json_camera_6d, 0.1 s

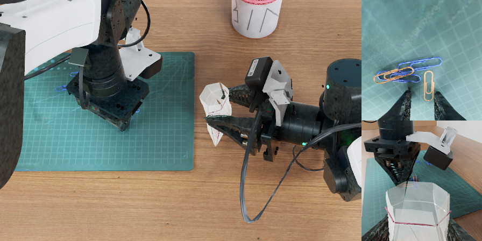R 58 -17 752, -91 -20 36, 36 -80 47, 48. L -96 -2 812, 7 53 84, 85 42 -33, 22. Camera 715, -3 -50 -87
{"right": {"position": [0.058, -0.017, 0.752], "rotation": [-0.197, -0.565, -0.801, 0.364, -0.801, 0.475], "gripper": 0.048}, "left": {"position": [-0.096, -0.002, 0.812], "rotation": [0.527, -0.737, 0.423, 0.847, 0.417, -0.329], "gripper": 0.022}}

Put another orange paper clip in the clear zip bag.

{"right": {"position": [0.058, -0.017, 0.752], "rotation": [-0.197, -0.564, -0.802, 0.364, -0.801, 0.475], "gripper": 0.043}, "left": {"position": [-0.094, 0.013, 0.823], "rotation": [0.529, -0.716, 0.456, 0.846, 0.397, -0.356], "gripper": 0.022}}
